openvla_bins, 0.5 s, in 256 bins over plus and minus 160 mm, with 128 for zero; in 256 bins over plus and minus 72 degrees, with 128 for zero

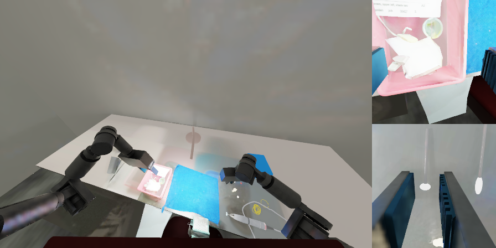R 268 358 647, 2 70 71, 100 -2 0, 19. L -195 254 562, 30 74 60, 91 -3 -42, 72. Base. Camera 701, -2 -78 -62

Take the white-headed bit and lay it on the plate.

140 97 95 130 129 128 88 128 128 128 128 128 128 251 128 128 128
